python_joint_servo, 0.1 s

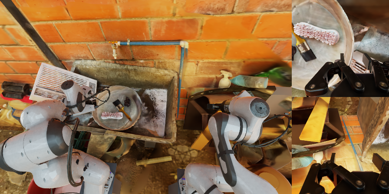R joints -4 -63 -7 -160 -3 126 -8, 349 -363 406, 48 0 -87, 1 100 1, 89. L joints -18 -13 40 -154 6 149 -4, 405 434 152, 11 -6 -99, -33 94 -10, 50. Camera -109 21 1187, 53 2 -85, 7 -100 2
right.servo_j([-0.063, -1.099, -0.127, -2.790, -0.050, 2.193, -0.141])
right.gripper.move(0.089)
left.servo_j([-0.315, -0.233, 0.695, -2.696, 0.096, 2.592, -0.076])
left.gripper.move(0.050)

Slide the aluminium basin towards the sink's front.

left.servo_j([-0.366, -0.157, 0.721, -2.698, 0.043, 2.652, -0.051])
